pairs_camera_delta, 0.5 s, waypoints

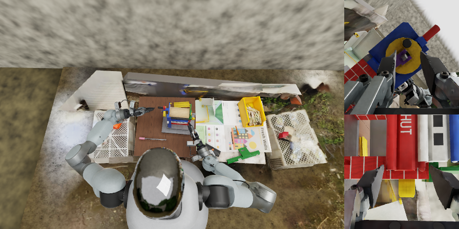R 119 75 1241, -43 -84 32, 2 -36 -93, 57. L -129 -36 1159, 98 -16 -12, -6 36 -93, 29. Camera 1337, 0 -33 -94

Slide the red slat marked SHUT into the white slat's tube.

R: position x=+18 y=+3 z=+8 rotation rx=-0.1 ry=-0.1 rz=+0.0 grip=-1 | L: position x=+0 y=+0 z=+0 grip=+1
